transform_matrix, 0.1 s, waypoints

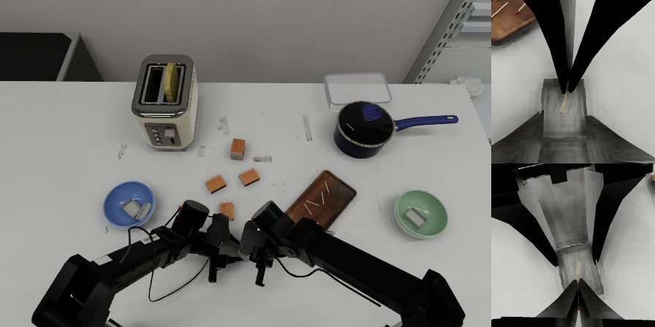R 226 0 29, 11 43 -90, 97 -25 0, 0. L 230 36 14, -3 -81 -59, -100 2 2, 33. Camera -14 23 902, 50 0 -87, 0 -100 1
right matrix: 0.223 0.969 0.112 0.226 0.867 -0.249 0.432 0.000 0.446 0.001 -0.895 0.029; gripper: 0.000
left matrix: 0.001 -1.000 -0.026 0.230 -0.589 0.020 -0.808 0.036 0.808 0.016 -0.588 0.014; gripper: 0.033

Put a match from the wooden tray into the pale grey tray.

right matrix: 0.217 0.970 0.111 0.226 0.856 -0.244 0.456 0.005 0.470 -0.004 -0.883 0.034
left matrix: -0.001 -0.999 -0.032 0.229 -0.582 0.027 -0.813 0.036 0.813 0.018 -0.582 0.014; gripper: 0.032
